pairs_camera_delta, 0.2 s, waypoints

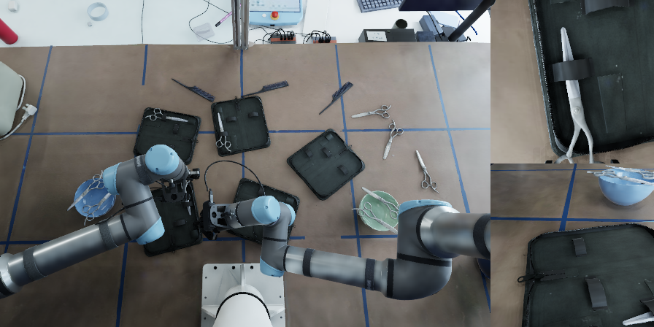R -166 206 1004, -76 25 60, -8 -95 30, 0. L -221 55 1047, -3 22 98, -100 8 -4, 56. Camera 1041, 1 -29 -96

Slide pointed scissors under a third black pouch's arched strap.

R: position x=+2 y=+1 z=+4 rotation rx=-0.1 ry=+0.6 rz=+0.0 grip=-1 | L: position x=+4 y=+16 z=-2 rotation rx=-0.5 ry=-0.1 rz=+0.0 grip=-10
